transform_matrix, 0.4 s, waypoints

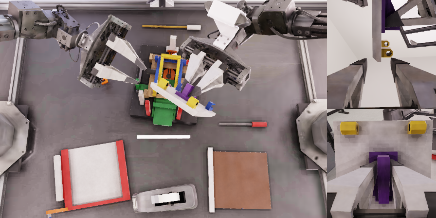R 51 -53 242, -77 63 -5, 62 74 -24, 12. L 82 56 253, -55 -83 -1, 75 -50 44, 26. Camera -161 14 798, 30 -2 -96, -1 -100 1
right matrix: 0.113 0.625 -0.772 0.051 0.217 0.743 0.633 -0.053 0.970 -0.239 -0.052 0.242; gripper: 0.012
left matrix: 0.374 0.747 -0.550 0.082 -0.238 -0.496 -0.835 0.056 -0.896 0.443 -0.008 0.253; gripper: 0.026

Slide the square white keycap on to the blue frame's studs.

right matrix: 0.113 0.632 -0.766 0.055 0.189 0.743 0.641 -0.050 0.975 -0.218 -0.036 0.249; gripper: 0.000
left matrix: 0.378 0.748 -0.545 0.064 -0.275 -0.471 -0.838 0.026 -0.884 0.467 0.028 0.254
